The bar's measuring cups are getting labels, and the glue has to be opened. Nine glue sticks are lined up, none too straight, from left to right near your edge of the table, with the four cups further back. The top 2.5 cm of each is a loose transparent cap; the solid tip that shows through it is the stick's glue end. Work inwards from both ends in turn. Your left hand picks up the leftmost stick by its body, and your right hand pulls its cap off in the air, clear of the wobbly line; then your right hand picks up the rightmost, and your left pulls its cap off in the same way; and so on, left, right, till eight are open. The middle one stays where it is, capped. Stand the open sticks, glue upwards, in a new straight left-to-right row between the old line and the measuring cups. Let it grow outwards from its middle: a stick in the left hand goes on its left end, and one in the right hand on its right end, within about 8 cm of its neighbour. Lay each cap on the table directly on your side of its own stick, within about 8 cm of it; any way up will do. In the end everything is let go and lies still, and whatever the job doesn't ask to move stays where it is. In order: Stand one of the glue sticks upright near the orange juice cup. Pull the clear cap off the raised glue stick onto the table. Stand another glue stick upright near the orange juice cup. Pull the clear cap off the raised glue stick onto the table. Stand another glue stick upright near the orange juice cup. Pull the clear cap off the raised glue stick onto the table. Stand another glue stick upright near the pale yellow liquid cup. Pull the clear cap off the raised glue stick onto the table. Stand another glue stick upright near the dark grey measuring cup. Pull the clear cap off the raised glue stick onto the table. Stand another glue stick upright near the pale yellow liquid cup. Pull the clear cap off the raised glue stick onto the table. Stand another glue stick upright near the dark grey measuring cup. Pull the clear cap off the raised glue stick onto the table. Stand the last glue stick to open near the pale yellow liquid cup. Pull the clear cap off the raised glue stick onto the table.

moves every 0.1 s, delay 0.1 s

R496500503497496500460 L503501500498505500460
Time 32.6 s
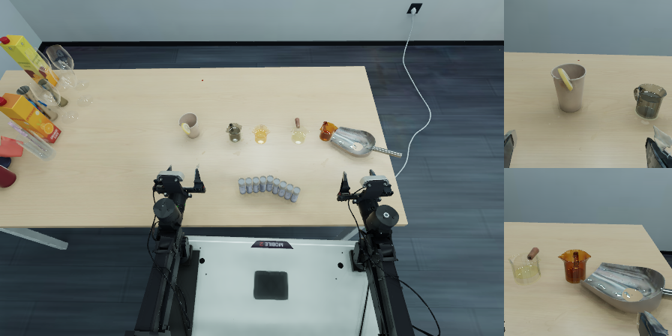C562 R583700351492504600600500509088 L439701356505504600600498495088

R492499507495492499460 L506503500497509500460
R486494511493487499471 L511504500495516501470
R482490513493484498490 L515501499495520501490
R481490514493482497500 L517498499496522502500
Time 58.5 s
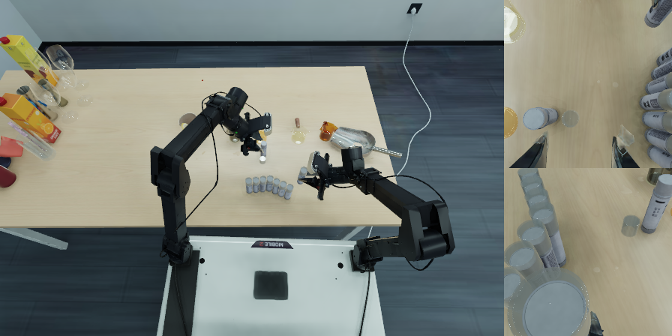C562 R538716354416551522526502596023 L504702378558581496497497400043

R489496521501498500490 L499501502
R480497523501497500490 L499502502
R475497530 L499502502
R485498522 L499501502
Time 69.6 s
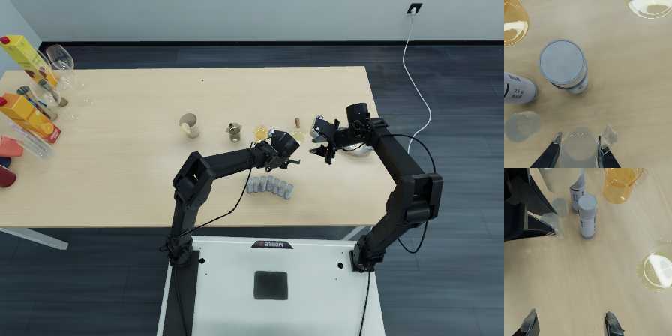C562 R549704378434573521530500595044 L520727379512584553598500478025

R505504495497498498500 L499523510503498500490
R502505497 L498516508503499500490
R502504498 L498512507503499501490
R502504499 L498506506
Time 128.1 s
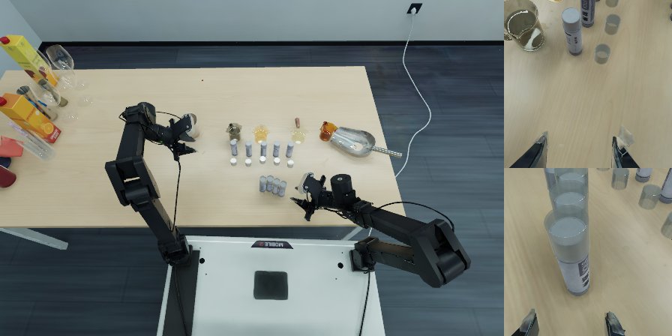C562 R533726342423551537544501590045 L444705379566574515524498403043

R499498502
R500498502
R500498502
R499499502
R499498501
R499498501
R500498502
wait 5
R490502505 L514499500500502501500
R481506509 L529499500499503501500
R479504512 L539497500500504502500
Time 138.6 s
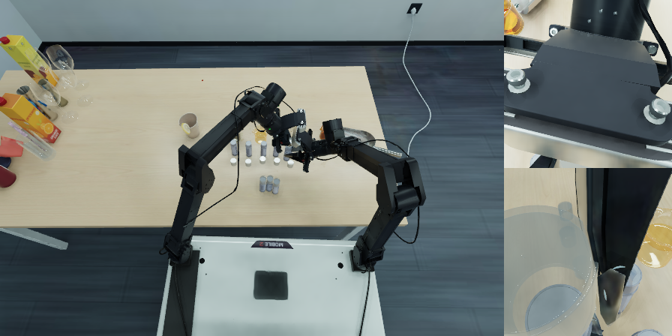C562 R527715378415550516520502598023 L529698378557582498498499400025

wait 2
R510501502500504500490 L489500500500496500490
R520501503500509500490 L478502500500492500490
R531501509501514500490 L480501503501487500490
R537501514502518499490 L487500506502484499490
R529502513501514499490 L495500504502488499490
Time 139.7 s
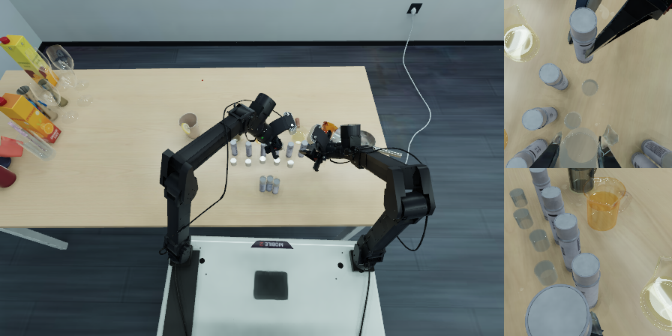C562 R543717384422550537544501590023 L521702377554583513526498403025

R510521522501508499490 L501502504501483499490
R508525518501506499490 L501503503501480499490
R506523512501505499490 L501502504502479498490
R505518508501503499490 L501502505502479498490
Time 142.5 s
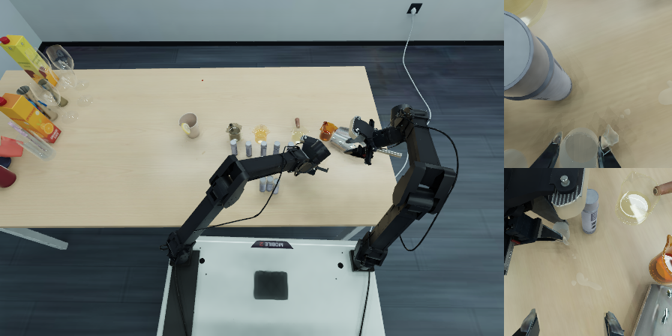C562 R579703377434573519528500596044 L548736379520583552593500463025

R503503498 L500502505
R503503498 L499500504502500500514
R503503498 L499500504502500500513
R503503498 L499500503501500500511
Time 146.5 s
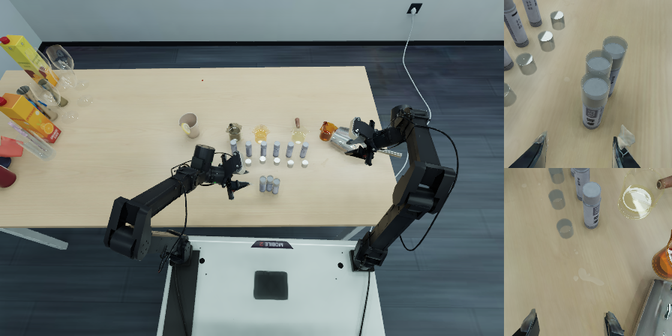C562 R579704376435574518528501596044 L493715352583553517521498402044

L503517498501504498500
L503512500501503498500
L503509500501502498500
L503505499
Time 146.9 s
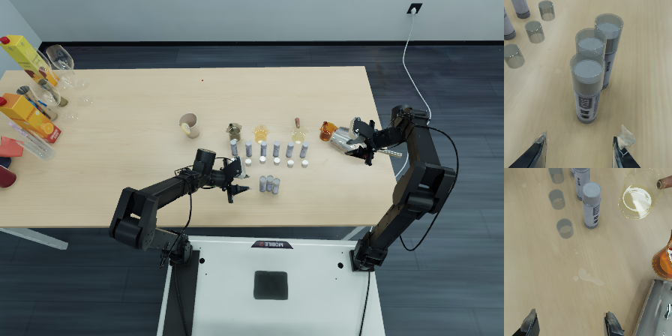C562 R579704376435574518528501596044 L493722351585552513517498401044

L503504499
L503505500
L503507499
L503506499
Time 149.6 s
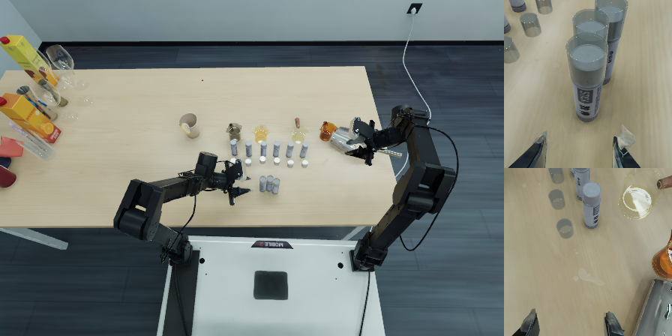C562 R579704376435574518528501596044 L494726351585551513516499401044

hold
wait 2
R486499500499498499500 L511503502
R472498501499496499500 L521505504
R462497502500496498500 L523505506
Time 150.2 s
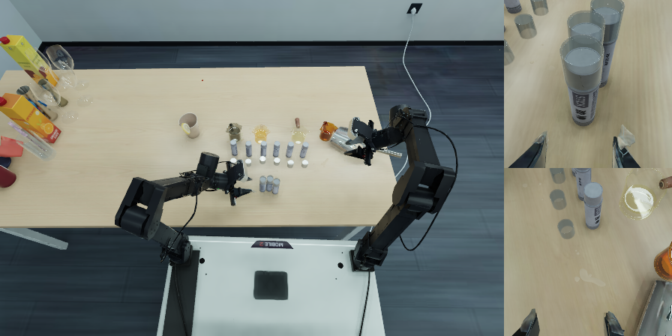C562 R577704376435575516526502596044 L497727350586550511514498401044

R462495502501497498500 L519504508
R463494503501497498500 L516504507
R463495503501497498500 L513504506
R462495504501497498500 L510503506
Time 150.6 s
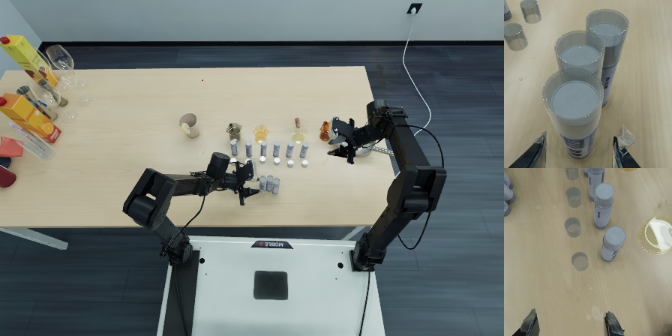C562 R564704376436576512521502598044 L503729351586550511514497401044

R462494505501497498500 L509502505
R476495505 L505501504
R477497504501499498500 L502500504501498500460
R471497504501498498500 L500500504501498501460
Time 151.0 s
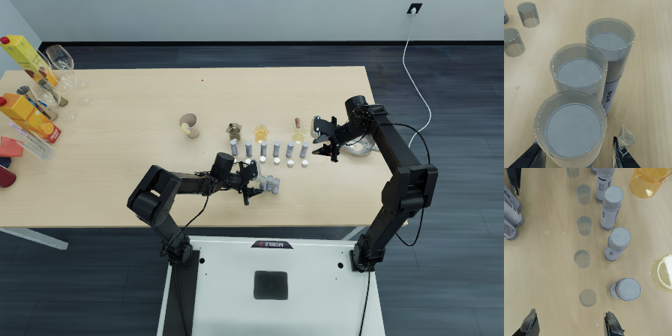C562 R550703376438578508515502599044 L507730352586550511514498401038

R460495504501496498500 L500500503501499501469
R474496504 L499501502501499501477
R476497505501499499500 L499501502501499501478
R471496505501498499500 L500501502501499501478
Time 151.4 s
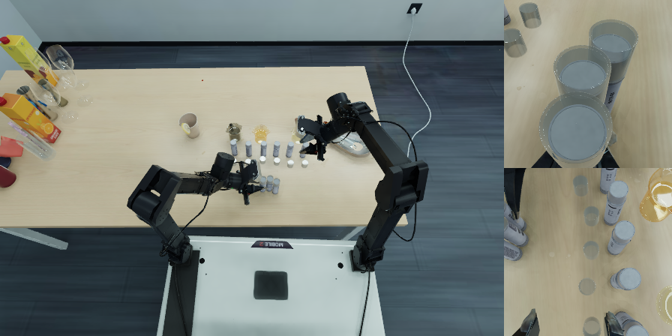C562 R539702376439579505511502599044 L507730352586550511514498401023

R461496504501496498500 L500501502
R474496503 L499501502
R476497503501499499500 L496493503
R471497503501498499500 L492485503
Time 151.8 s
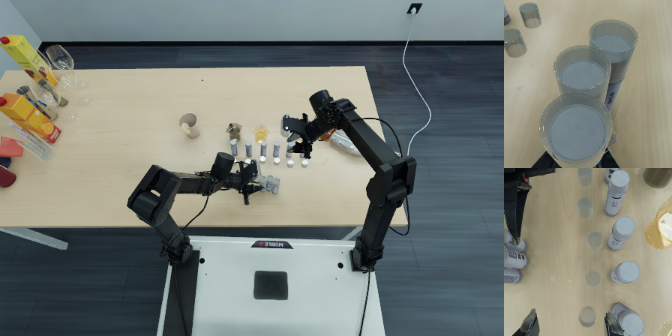C562 R528702377441580502506502600044 L507730352586550511514498401023

R463497503501497499500 L491479503
R465498502501497499500 L489475509
R470499502 L488472515
R475500502501500499500 L488474517
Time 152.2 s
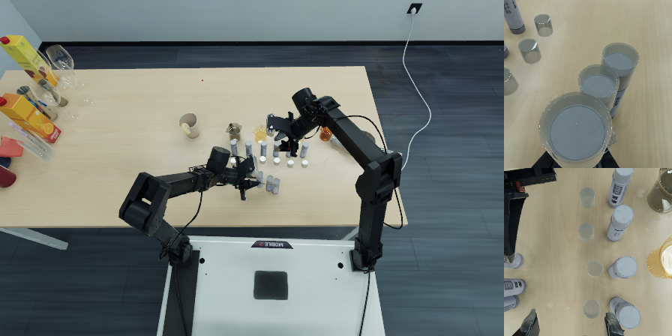C562 R515701378442582500502502600044 L503722355585550513516498401023

R480500502 L492484523
R485500503 L496493528
R488500504 L498497530
R491499504 L499498518
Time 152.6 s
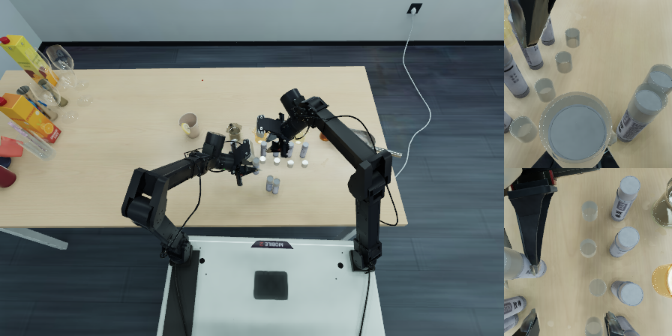C562 R509703377444583499502502600044 L501716366585551513516498401023

R495497504 L500498514
R497496504 L500498514
R498496504 L499498515
R498497503 L499498513
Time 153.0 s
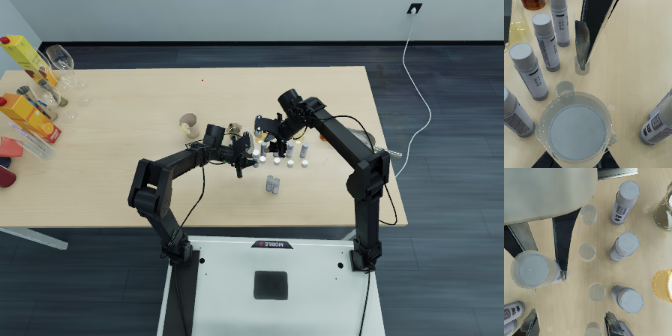C562 R508703378444583499502502600044 L501716371585551513516498401023

R498497503 L500498509
R498497503 L501498508
R498497503 L501498507
R498497503 L500498507
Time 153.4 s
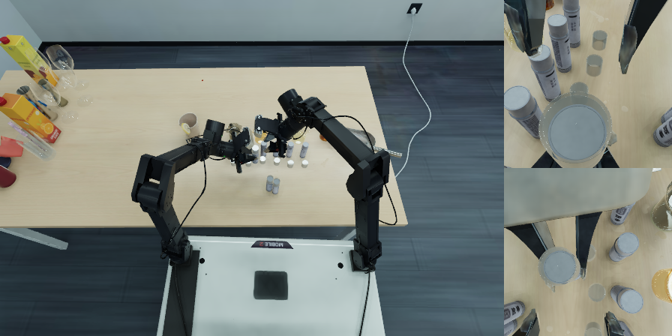C562 R508703378444583499502502600044 L500716376585551513516498401023

R498497503 L500498507
R498497503 L500499506
R498497503 L500499503
R498497503
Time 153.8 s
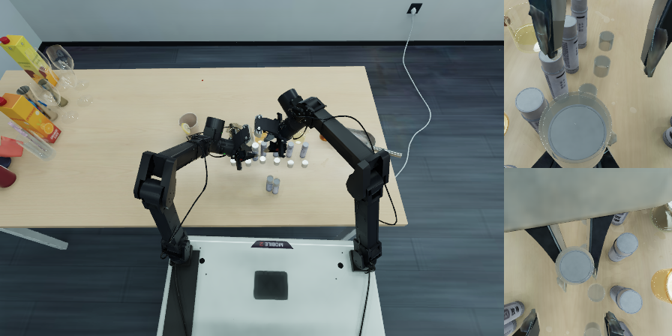C562 R508703378444583499502502600044 L500716379585551513516498401023

R498498502 L501497500
L501498500
L501498500
L501498500
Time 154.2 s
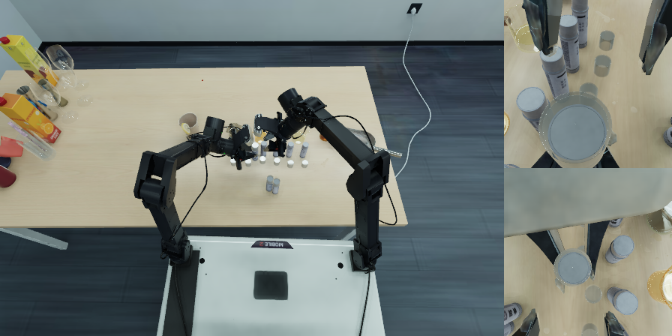C562 R507702378443582501502501600044 L500716379585551513516498401023

L501498500
L501498500
L501498499
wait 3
R492502500
R484504501
R480505501
R481505502
R486503502
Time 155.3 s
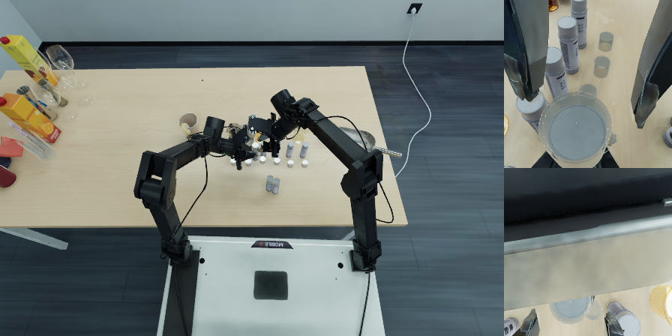C562 R501704379443582500502501600044 L500716379585550512515498401023

R489503501
R494501501500500500460
R498500501500500500460
R501500500500500500470
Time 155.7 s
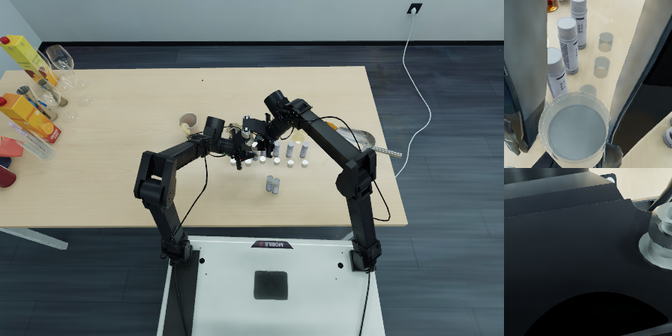C562 R497705379443582500502501600027 L500716379585550512515498401023

R501500501500500500476
R501500501500500500476
R501500501500500500476
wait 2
R501492501
R500484500
R500479500
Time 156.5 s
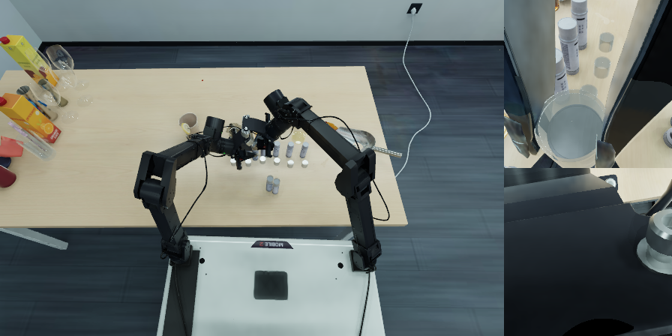C562 R497704379443582500502502600024 L500716379585550513515498401023

R501480500
R501489499
R502498497 L499501502
R502502498 L499501502
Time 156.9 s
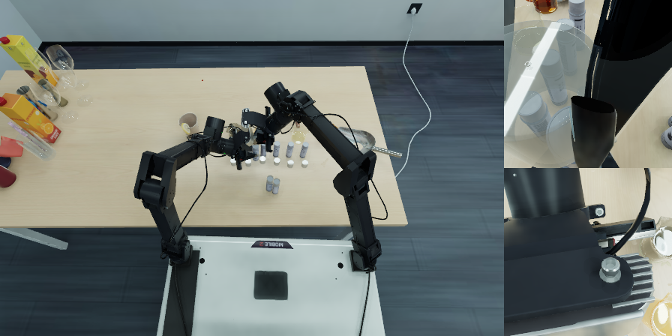C562 R497697380442582501502500600024 L500716379586550512515498401023

R501501498
R501501498
hold
hold
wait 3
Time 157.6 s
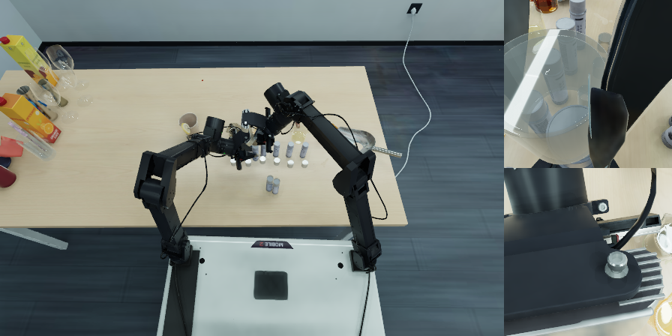C562 R497698379443582500502501600024 L500716379586550512515498401023

R511500500500503500490 L487500502500498500490
R520501500500507500490 L473500503500497500490
R519500502501510500490 L463501502500496500490
R512499504502512501490 L463499499500497499490
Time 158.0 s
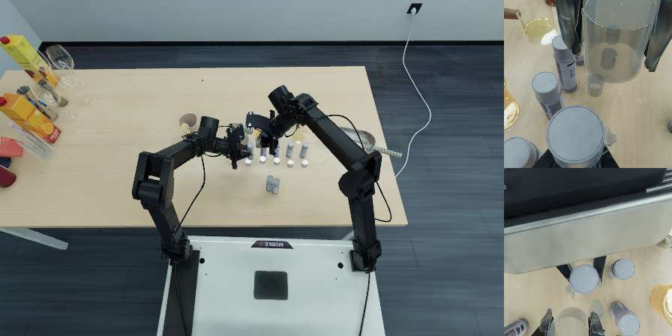C562 R502699378444583502506502600024 L494716381585551515519498402023

R507501502501512501490 L464499498500498499490
R503502501501513501490 L464499499500498499490
R500502502501513501490 L464500500500498499490
R498502502501513501490 L465499502500497499490
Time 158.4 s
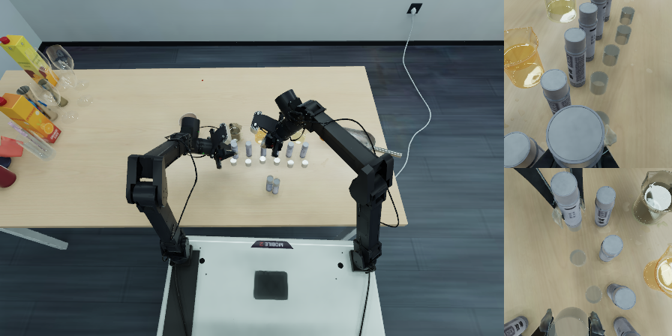C562 R506701379445583511521502598024 L479717382584551520524498403023

R498502502501514501490 L470501511500497499490
R499502502501516500490 L474505519500496499490
R498501502501513501490 L484505516
R499502502501514501490 L490511515499498498490
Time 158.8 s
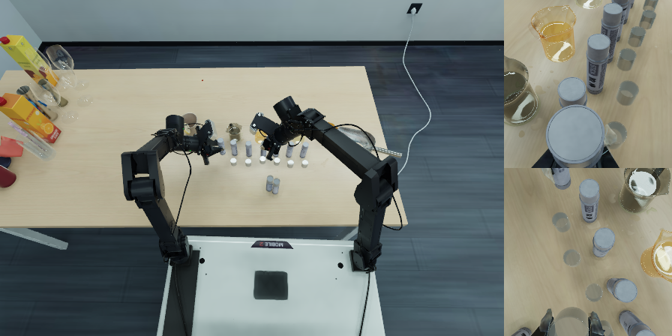C562 R506702378448583519536501593024 L468718387582551525529499404023

R499503503501516501490 L494518516499498498490
R499504502501519500490 L496523512
R499503502501520501490 L498521506
R500503503502520501490 L500516502
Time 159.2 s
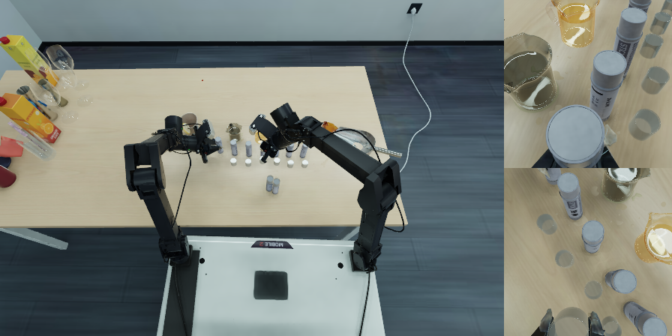C562 R506705378454584529555501584024 L464725393582550527532499405023

R500503503502520501490 L501513499
R500503503502519501490 L502506499
R500503503501518501490 L502502498
R500502503501515501490 L501501498499500499522
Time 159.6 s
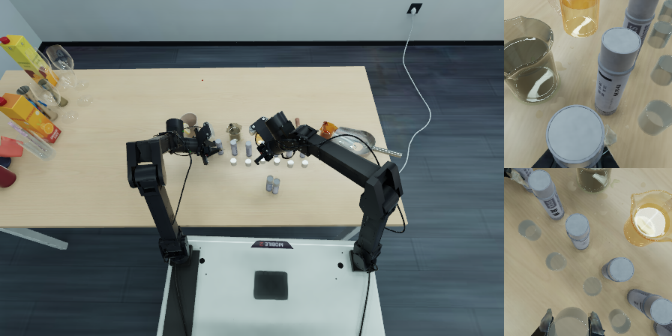C562 R506707378462584539572500570024 L464729394582550527532499405023

R500501503501513501490 L502501497499500499522
R485505502501510500490 L498492496499500499518
R471508503502508500490 L494483495
R468510501501506500490 L494479495
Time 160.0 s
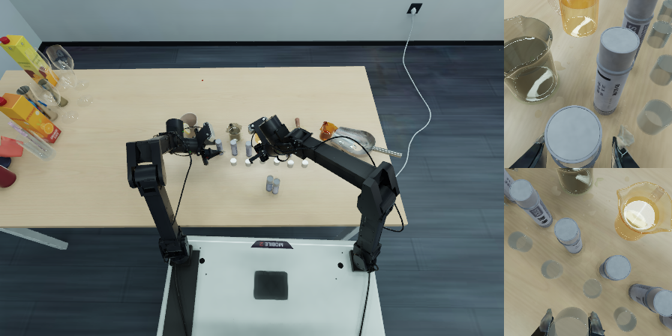C562 R503709378467583545581500559024 L464728393582551527532499405043

R469509503501507500490 L490477493499501500500
R468507505502507500490 L486476490498501501500
R465511503501507500490 L482473488498501502500
R475509500500505500490 L487480490
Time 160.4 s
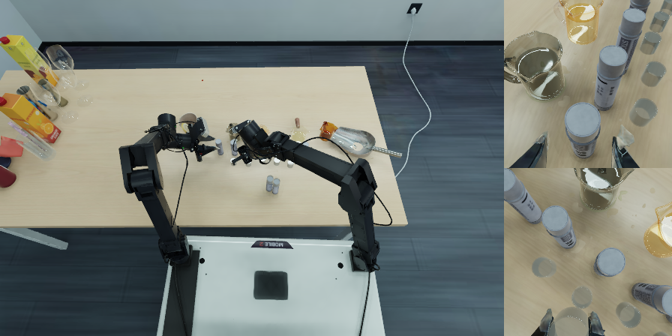C562 R490712379470583547584500554024 L459720392581552527532499405043

R476508501501506499490 L484486488497502504500
R471508503501507499490 L478489486496503507500
R465512502501507499490 L471488483496503509500
R477511499500505499490 L479494485496503507500
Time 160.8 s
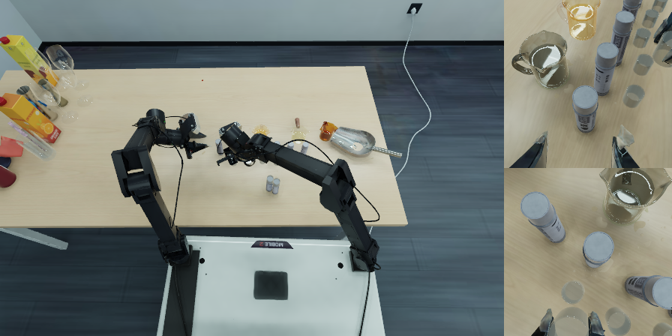C562 R480715379472583549587500550024 L453713390580555526531500405043

R479511501501506499490 L479494484495503507500
R474512505501507499490 L475492483495503509500
R473516504501506499490 L472492482495503509500
R483527502500504498490 L473492482495503509500
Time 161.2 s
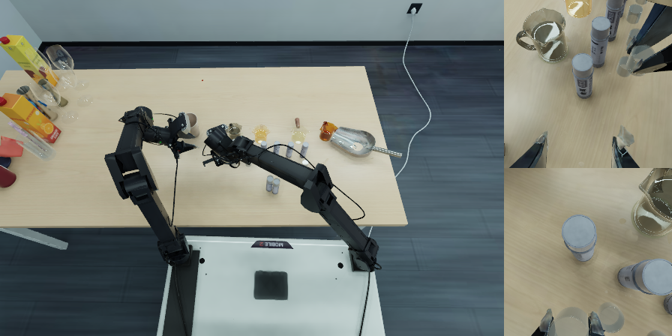C562 R467720380475583550590500544024 L441709386573564522528500404043

R491532507501503498490 L473492481495504509500
R496531511502503499490 L478493483495503508500
R498526510 L482496485495503506500
R499517509502502501490 L491499490496502503500
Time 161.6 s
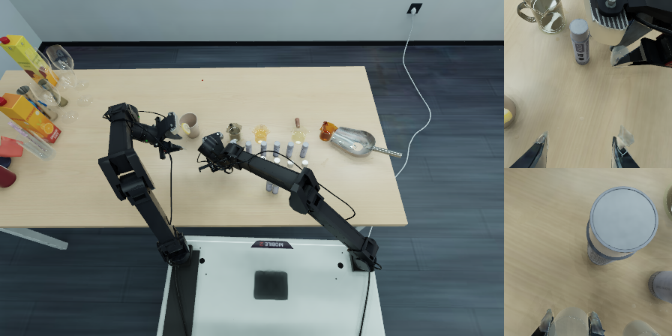C562 R463732381478584550591499542024 L432705382567572518525501403043

R499513506 L498501493497501501500
R499507504 L501502495
R500503503 L501502496
R499501503502501500514 L501502496
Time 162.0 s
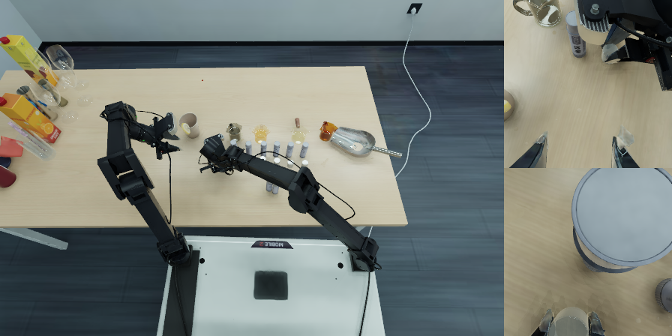C562 R463736382478584550591499541024 L430704381566573517524501403043

R500501502502501500513 L501501495
R500500502501501499512 L500502495
R500500502 L501502496
R500499502 L501501496
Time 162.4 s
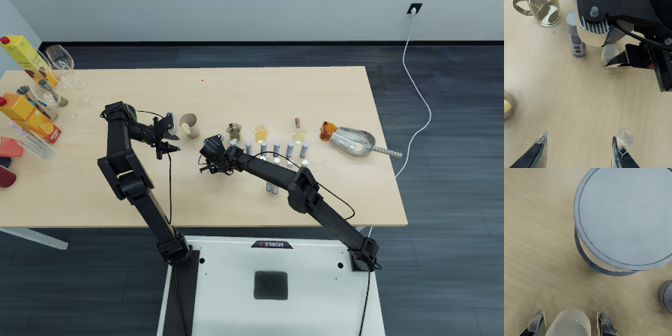C562 R463736382478583550591499541037 L430704381566573517524501403043

R502501501 L501501496
R502501501 L501501495
R501487500 L501502495
R501474498 L501502496
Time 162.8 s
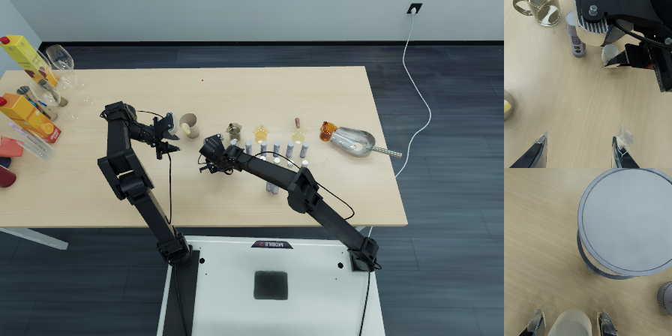C562 R463736382478584550591499541037 L430704381566573517524501403043

R502464496502500500500 L501501496
R504463493 L500501496
R505460493 L500501496
R514462491504497501500 L501501496
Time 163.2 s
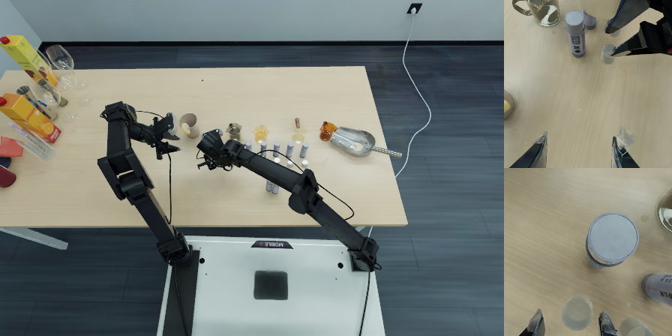C562 R463724381477583550591500542037 L430705381566573517524501403043

R526476486505494500500 L501501496
R526478488506491503500 L501501496
R522476491508490507508 L500501496
R526484490508489507508 L500501496
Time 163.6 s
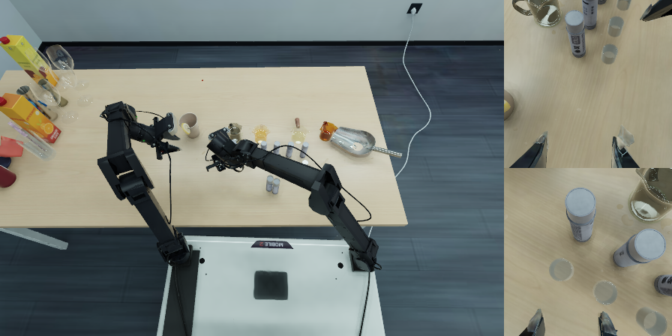C562 R473715374473582551587498549038 L430705381566573517524501403043

R529492488508488506505 L501501496
R516492494506491505500 L501501497
R515490494507491505500 L501501497
R522493489507490505500 L500501497
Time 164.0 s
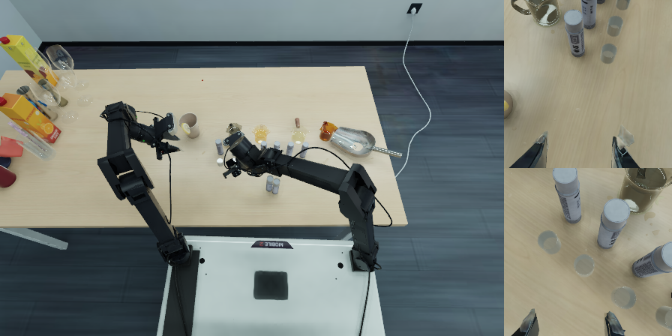C562 R483714370464578551581499558045 L430705381566574516524500403043

R530493486507488505500 L500501497
R516491494505492505500 L500501497
R516492494505492505500 L501501497
R523495489506490506500 L501501497
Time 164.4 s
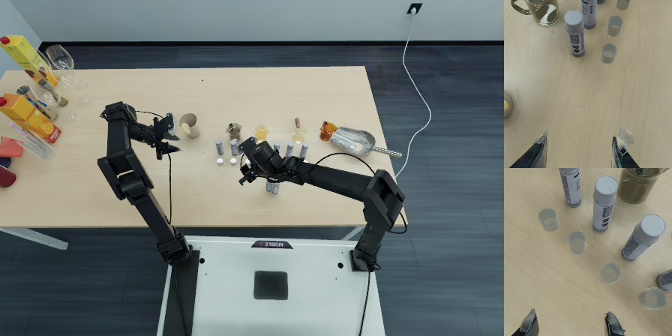C562 R493712365453572550573500568045 L430705380566574516524500403043

R531494485506488506500 L501500497
R517492494505492505500 L500500497
R516492492505491505500 L500501497
R523495487505489506500 L501501498
